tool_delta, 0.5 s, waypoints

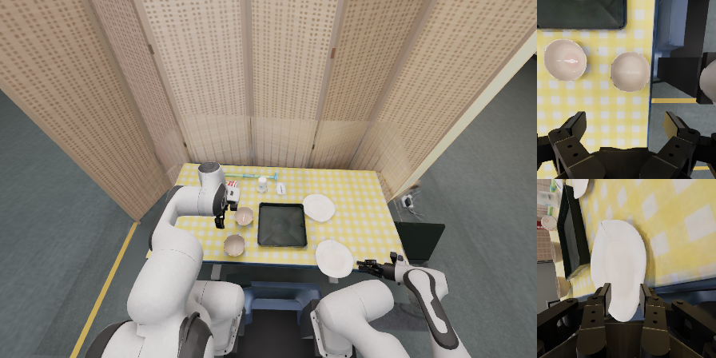R 490 1087 319, -73 57 37, 51 82 -26, 33. L -185 841 449, 1 100 -4, -2 -4 -100, 85. Camera 1151, 1 78 63, 100 -2 0

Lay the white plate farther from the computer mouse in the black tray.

R498503504500498499501
